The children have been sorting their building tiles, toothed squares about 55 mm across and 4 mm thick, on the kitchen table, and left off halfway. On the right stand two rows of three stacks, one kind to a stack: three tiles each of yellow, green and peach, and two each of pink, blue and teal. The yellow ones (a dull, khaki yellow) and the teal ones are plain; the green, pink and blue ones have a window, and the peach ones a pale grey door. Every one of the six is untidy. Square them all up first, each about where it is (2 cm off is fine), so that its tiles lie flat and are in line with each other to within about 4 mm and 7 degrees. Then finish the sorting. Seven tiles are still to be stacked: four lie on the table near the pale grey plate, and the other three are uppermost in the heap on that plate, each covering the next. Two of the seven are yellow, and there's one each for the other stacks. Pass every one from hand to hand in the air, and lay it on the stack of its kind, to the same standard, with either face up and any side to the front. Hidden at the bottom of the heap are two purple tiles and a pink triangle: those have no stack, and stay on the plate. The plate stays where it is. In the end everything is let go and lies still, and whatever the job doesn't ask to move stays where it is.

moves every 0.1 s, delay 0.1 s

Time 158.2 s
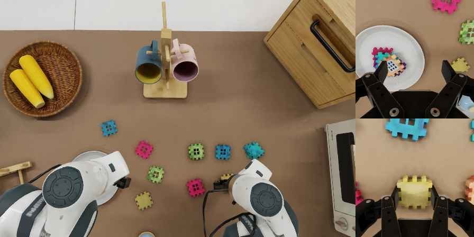C582 R547729225498600500600502508053e590588145 L448702235498600499595502469087e413584135

R499500500500499500489
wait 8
R499500500499500500523
R499500500499500500523
R499500500499500500523
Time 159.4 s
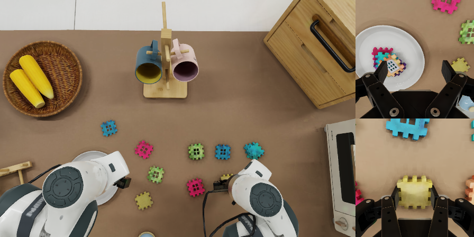C582 R547729225498600500600502509058e590588145 L448702235498600499595502469087e413584135

R499500500500500500512
hold
hold
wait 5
R505490507500500500512
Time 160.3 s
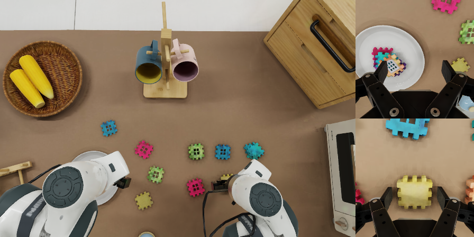C582 R547729225498600500600502509075e590588146 L448702235498600499595502469087e413584135

R511481513500500500512
R522479523500494500511
R532479530500489500500
R537482533500485500500
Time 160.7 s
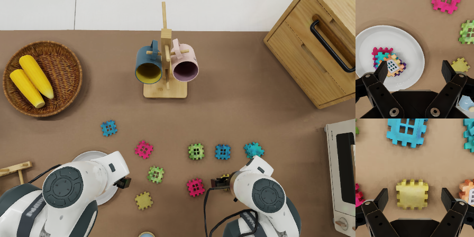C582 R549726229498600501599502511087e591588145 L448702235498600499595502469087e413584135

R538488535499483500500
R538494535499481500500
R536499535499481500500
R525502525499486501500
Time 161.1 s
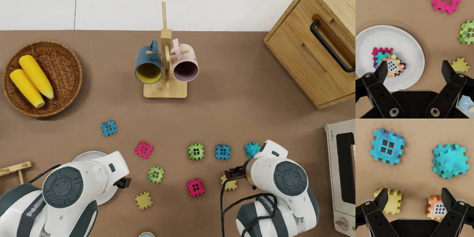C582 R559721239499600501596501526087e593588147 L448702235498600499595502469087e413584135

R522506523499485501500
R519508521499484501500
R519508521499484500500
R517507519499486500500
